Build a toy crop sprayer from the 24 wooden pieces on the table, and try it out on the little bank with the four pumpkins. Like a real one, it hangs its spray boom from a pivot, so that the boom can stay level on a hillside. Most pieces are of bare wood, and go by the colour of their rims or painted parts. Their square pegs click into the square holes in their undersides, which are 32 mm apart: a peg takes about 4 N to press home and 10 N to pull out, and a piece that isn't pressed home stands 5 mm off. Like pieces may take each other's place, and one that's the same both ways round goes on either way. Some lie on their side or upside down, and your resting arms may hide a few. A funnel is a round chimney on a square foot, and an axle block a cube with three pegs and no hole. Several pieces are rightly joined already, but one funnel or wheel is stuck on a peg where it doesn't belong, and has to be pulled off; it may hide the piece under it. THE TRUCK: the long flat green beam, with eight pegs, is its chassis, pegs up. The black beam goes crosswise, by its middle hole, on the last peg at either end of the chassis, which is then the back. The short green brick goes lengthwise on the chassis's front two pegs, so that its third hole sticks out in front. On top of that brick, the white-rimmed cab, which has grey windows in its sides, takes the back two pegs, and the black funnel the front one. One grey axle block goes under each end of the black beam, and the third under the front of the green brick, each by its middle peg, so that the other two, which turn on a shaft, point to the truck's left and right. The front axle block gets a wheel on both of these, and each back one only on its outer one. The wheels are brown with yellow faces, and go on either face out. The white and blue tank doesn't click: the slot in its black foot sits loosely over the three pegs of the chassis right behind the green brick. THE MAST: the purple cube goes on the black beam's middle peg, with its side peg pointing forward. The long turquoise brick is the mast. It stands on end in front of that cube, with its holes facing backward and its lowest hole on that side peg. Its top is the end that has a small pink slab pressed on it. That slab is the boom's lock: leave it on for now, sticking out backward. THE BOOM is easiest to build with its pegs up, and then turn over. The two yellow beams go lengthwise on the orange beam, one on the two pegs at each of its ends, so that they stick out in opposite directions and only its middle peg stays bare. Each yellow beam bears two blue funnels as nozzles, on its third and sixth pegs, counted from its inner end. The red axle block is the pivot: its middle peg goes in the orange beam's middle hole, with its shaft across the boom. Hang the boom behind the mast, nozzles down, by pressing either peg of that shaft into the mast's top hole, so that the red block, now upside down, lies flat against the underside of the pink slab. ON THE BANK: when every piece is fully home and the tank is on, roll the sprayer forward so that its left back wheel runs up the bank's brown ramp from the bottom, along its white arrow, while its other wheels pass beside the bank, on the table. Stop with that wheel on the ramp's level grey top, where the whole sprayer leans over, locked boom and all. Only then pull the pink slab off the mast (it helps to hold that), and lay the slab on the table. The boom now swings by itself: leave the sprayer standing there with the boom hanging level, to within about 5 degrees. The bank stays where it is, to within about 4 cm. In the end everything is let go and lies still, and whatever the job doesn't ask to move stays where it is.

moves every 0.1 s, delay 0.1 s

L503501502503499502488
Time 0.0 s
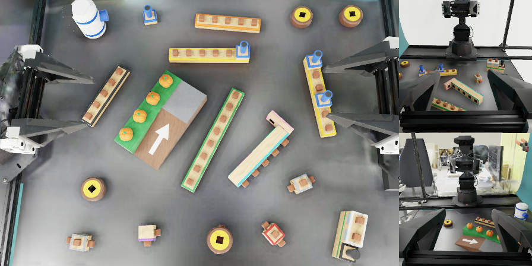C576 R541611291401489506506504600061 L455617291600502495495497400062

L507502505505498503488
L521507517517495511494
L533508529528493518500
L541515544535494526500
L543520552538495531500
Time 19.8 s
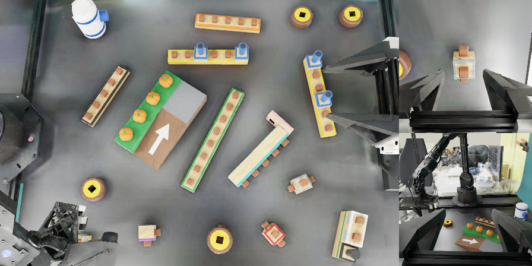C576 R541611291401489506506504600061 L431681239499600500483499402049

L498504501
L498504501
L497504501
L498503501
L499503501
L500502501
L499502501
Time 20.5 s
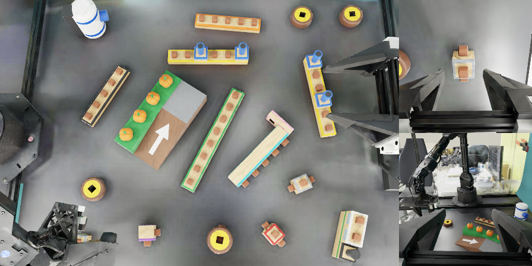C576 R541611291401489506506504600061 L430681239499600500482500402049

L500502501
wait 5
L500502500
L499504499
L499513499500499500500
L499522499
L499525500
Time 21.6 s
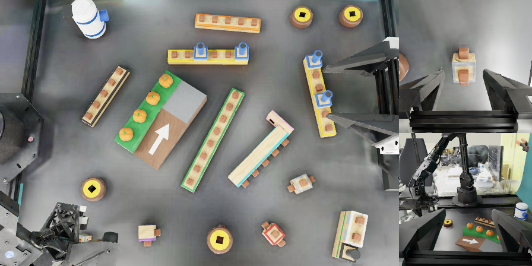C576 R541611291401489506506504600061 L430685239499600500483500401049

L499523499
L499516500
L499509500
L499505500
L499502500
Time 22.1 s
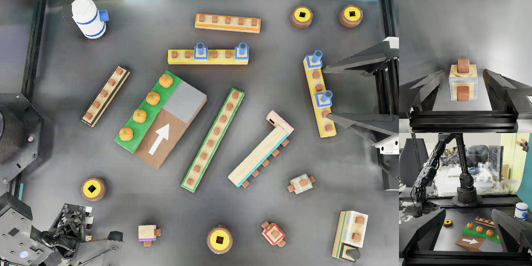C576 R541611291401489506506504600061 L430692239499600500483500401049

hold
hold
L499500500500499500491
L499500500500499500491
L500500500500500500495
hold
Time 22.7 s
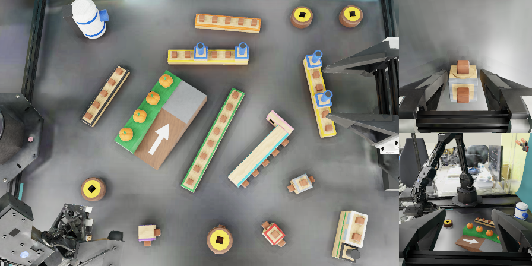C576 R541611291401489506506504600061 L430693239499600500484500401041

hold
hold
L499500501500500500460
L500500500500500500460
L501499499499500500470
L500499500500500500470
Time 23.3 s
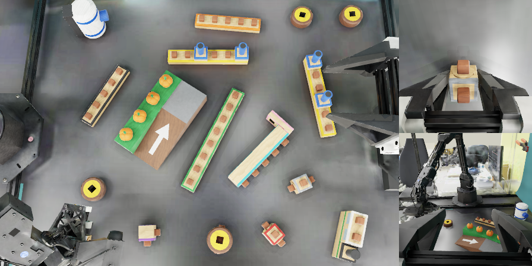C576 R541611291401489506506504600061 L430693239498600500484500401031

L500499500500500500470
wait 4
L500497500
L501494500
L507487502499502499490
L514480504499504499490
L535481516499510499490
L554486528499515498490
L565491541498517498490
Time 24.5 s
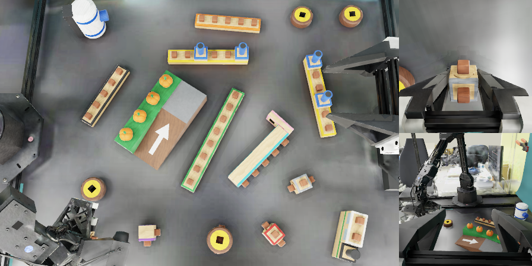C576 R541611291401489506506504600061 L435688243497600502472501404030

L565498550499518499490
L553504547500515499490
L542507540500512499490
L526510523499507499490
L515512511499503499490
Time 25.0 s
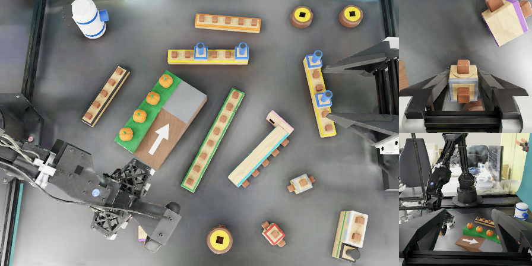C576 R541611291401489506506504600061 L457689262497600501449500414030

L509509502
L507505500
L505502499
L506500500
L505500500
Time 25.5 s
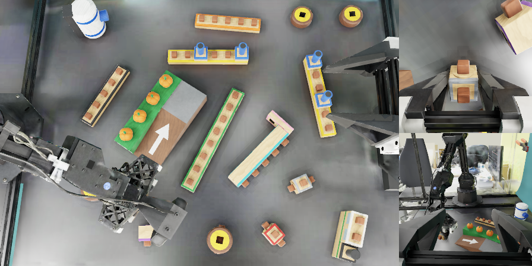C576 R541611291401489506506504600061 L459692264498600501447499415031

L505500499
L505499500
L505499500
L503500500
L502499500
hold
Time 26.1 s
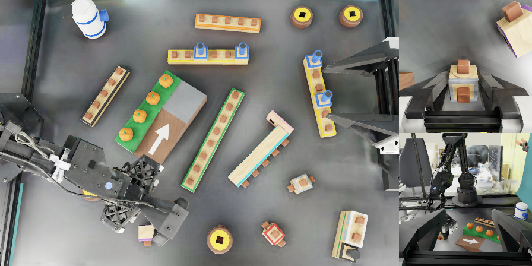C576 R541611291401489506506504600061 L460692264498600500447499415031

hold
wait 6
L501500501500500500516
L500500501500500500516
L499501500500500500513
hold
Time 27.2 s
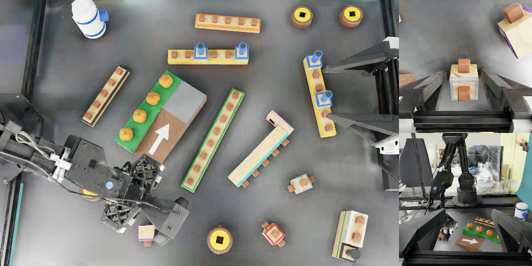C576 R541611291401489506506504600061 L460692264499600500447499415045

hold
hold
hold
R497504499500500497489 L499498500
R494508498500499495489 L499497500
R484528492501497482493 L499488501
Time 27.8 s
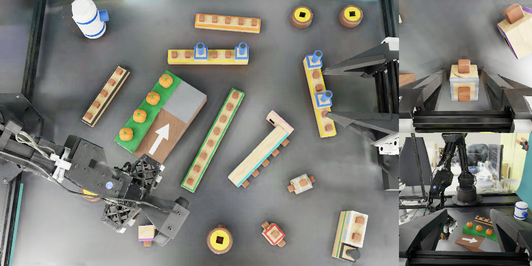C576 R540612291401491506506504600054 L460692264499600500447499415045

R476543489502496472500 L500479500
R476560482503493462500 L500466500
R480568478504492458500 L500459500499499497500
R490572476506491455500 L489451505498496494505
R499572475508490454500 L479446509497494492505
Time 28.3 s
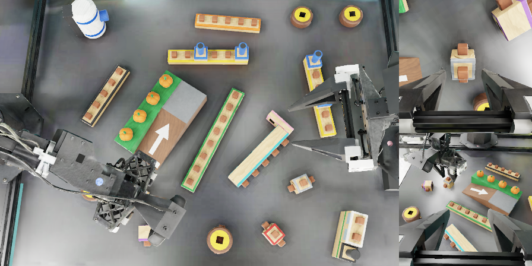C576 R532636284409541498497500600051 L458682264498600500448499415046

R512570475510488452500 L463447515496492490500
R522568475509487451500 L451452519495490490500
R533561476510485450500 L449463520495490490500
R540554478510485450500 L451473520496491491500
R538543483509487458500 L466486514497494495500
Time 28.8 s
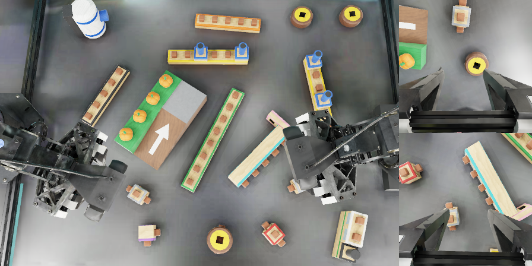C576 R541668274465594495475496597051 L442661271514599494459500409049

R532535488507490468500 L479494509499497497500
R519521494504494482500 L490501505
R509511498502497492500 L495502503
R502502499 L498503501
R500498499 L498503501
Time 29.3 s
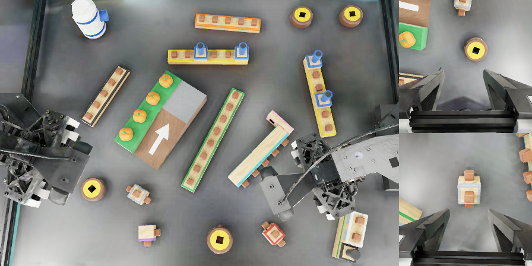C576 R551681270502600501463500593051 L435658274520598492462500407049

R499496499 L498503501
R499496499 L499503501
R499496500 L499502501
R500496500 L499502500
R500496500
R500498500
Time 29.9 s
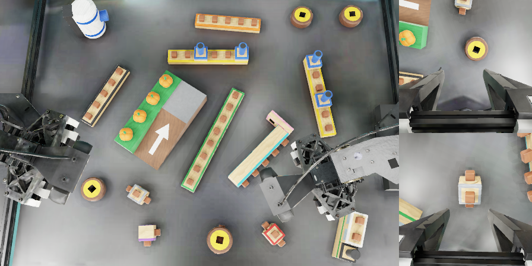C576 R551680270503600501463500593050 L435658274519598493463500407049

hold
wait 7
R500502500
R501504501
R501513502
R503521504500500500500
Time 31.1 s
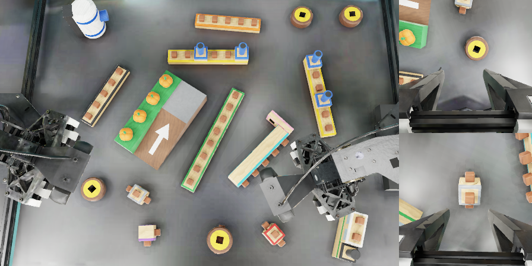C576 R550680269501600500462500593050 L435659274519598493463500407050

R505526504
R506526504
R505519504
R505514504
R506509504
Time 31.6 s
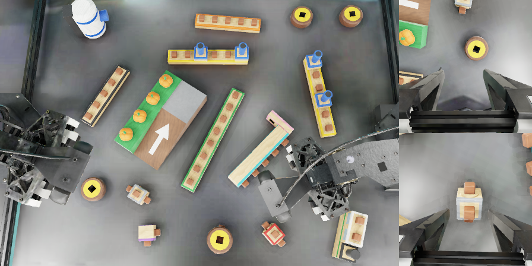C576 R550688269499600500461500592050 L435659274519598493463500407050

R506507504
R506506505
R506505504
R506505504501501498491
R506505504501501498491
R504504503500501498495
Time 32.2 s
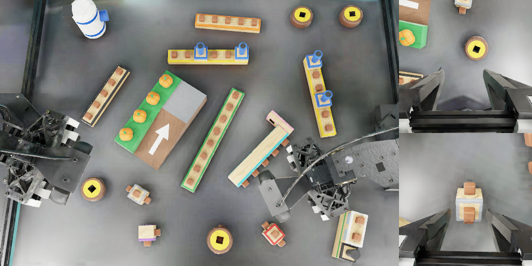C576 R551689270500600500461500592045 L435659274519598493463500407050

R503502502
R502501501
hold
R500500500500500500460
R500500499500500500460
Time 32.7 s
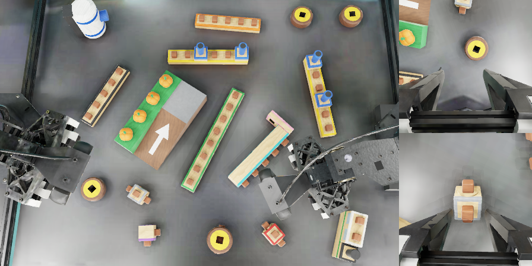C576 R551690270501600500462500593037 L435659274519598493463500407050

R500500500500500500470
R501500500500500500471
R500500500500500500471
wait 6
R500497500
R500495500
R494484498500502501490
R487473496499503503490
R465461489497507508490
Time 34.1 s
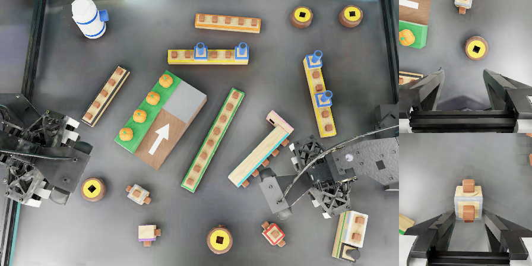C576 R552687270502600500463500593031 L435659274519598493463500407050

R448454485496511512490
R435453480496516512490
R429455477495519511490
R424464473495523507490
R422471470495525504490
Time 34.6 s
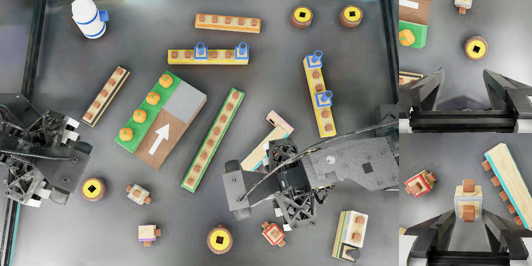C576 R528671264489599497485502599031 L435659274519598493463500407050

R422484467495530501490
R423494467495533499490
R436515469497533495490
R447531472499532492490
R467539479501524492490
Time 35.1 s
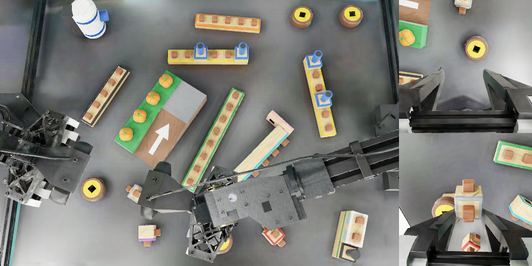C576 R497673251493600497536505593031 L435659274519598493463500407050

R481539486502516493490
R489521491501508498490
R493507494500503501490
R494493495499501503490
R494489495500500503490
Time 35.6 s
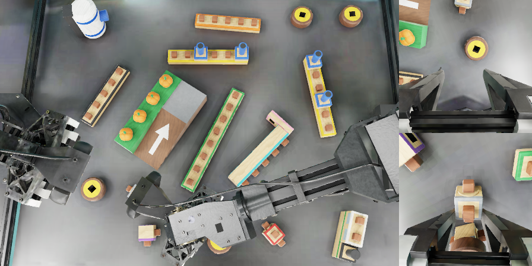C576 R492689248503600500553498584031 L435659274519598493463500407050

R494490496
R494490495499500503490
R495489496499500503490
R495490496499500503490
R495490497500500503490
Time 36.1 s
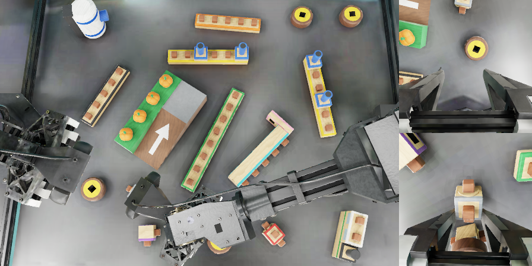C576 R492689247503600500554498584031 L435659274519598493463500407050

R496491497
R498493498
R499493499
R499495500
R499495500
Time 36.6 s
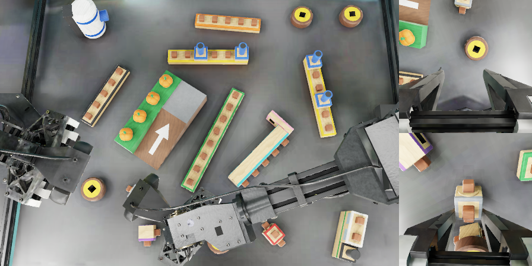C576 R491688247501600500554499584031 L435659274519598493463500407050

R499496501
R500498500
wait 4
R500501499
R500501498499501500490
R500505497
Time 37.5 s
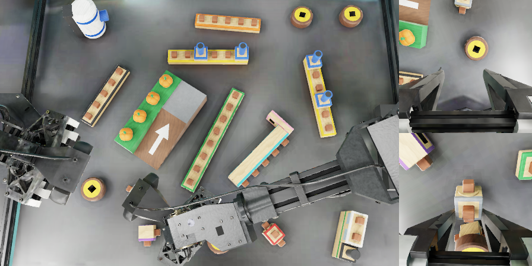C576 R491687247501600500554500584031 L435659274519598493463500407050

R501508496499501499490
R501509497
R502509498
R502509499
R502509499
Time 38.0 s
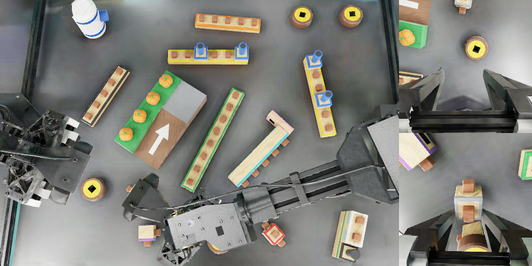C576 R490687246500600499555501584031 L435659274519598493463500407050

R502509499
R502509499
R502509499
R502508499
R502505499
R501503500
hold
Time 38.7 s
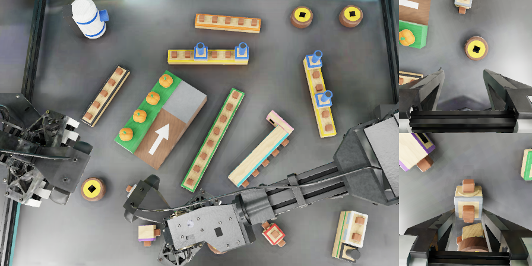C576 R491689246501600499555500584031 L435659274519598493463500407050

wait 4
R500501500499500500516
R500501500499500500516
R501500501500499499513
hold
hold
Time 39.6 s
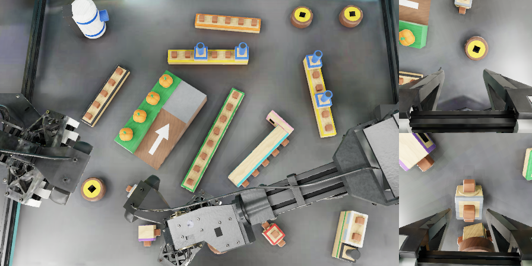C576 R491689245502600499555500584045 L435659274519598493463500407050

hold
hold
R499497500 L503502505499495501500
R499494500 L505504510499491502500
R499483500 L513512531499473505500
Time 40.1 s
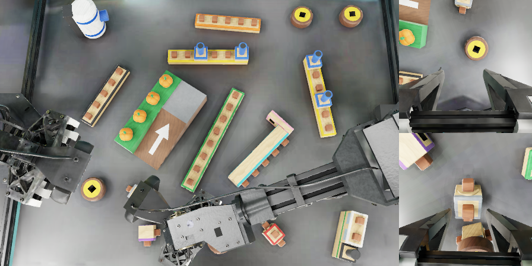C576 R491689245502600499554500584045 L435659274518598493465500406050

R499473501 L519519550498458507500
R505457503499496502506 L518524567498446508500
R510440505499493505506 L514526573497442508500
R522428508498488506500 L504528576497441508500
R533427512499484506500 L496528578497441508500
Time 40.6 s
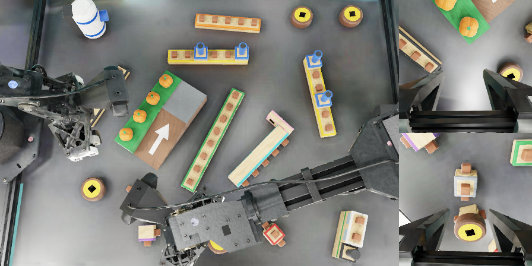C576 R494675246501600498548501588050 L441669298508600500536497407050

R542429516499482506500 L491530566497450507500
R547432517500482506500 L488531553498459505500
R553437519500481506500 L492523531499476502500
R558444520500481505500 L496515515500488501500
R563452522501480506500 L498507504500497500500
